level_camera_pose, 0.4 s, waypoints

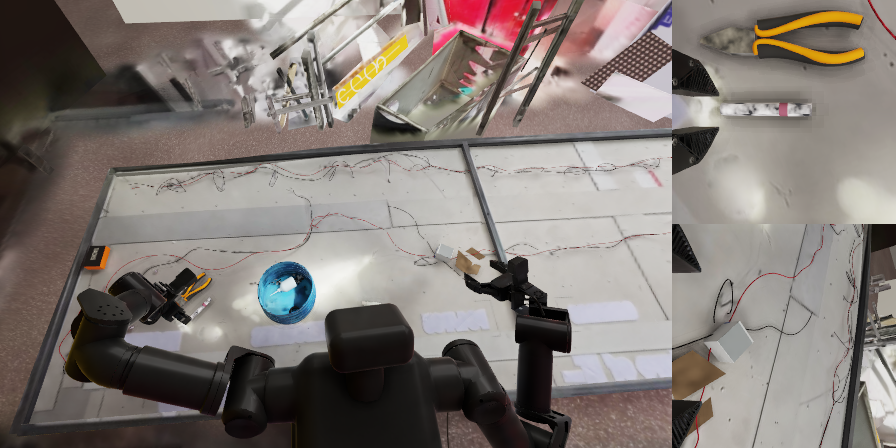R 484 1068 411, -34 62 71, 91 2 42, 103. L -532 1193 269, 0 100 0, 78 0 -63, 28. Camera 1229, 1 88 48, 100 -1 0
R621767353466562571591502542103 L367798317500600500578500437028

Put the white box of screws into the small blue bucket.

L367793318500600500578500437028
